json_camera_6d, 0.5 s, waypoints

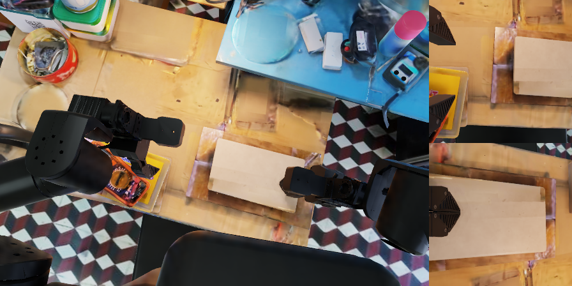R 183 105 824, -35 9 93, 23 -96 18, 0. L -134 21 761, 17 22 96, -19 96 -19, 73. Camera 921, 0 -18 -98
{"right": {"position": [0.183, 0.105, 0.824], "rotation": [-0.909, -0.277, -0.311, 0.231, -0.957, 0.176], "gripper": 0.000}, "left": {"position": [-0.134, 0.021, 0.761], "rotation": [0.968, 0.151, -0.201, -0.190, 0.964, -0.187], "gripper": 0.073}}

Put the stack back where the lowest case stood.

{"right": {"position": [0.075, 0.104, 0.822], "rotation": [-0.900, -0.267, -0.345, 0.218, -0.960, 0.174], "gripper": 0.000}, "left": {"position": [-0.246, 0.027, 0.729], "rotation": [0.969, 0.154, -0.193, -0.190, 0.965, -0.182], "gripper": 0.078}}
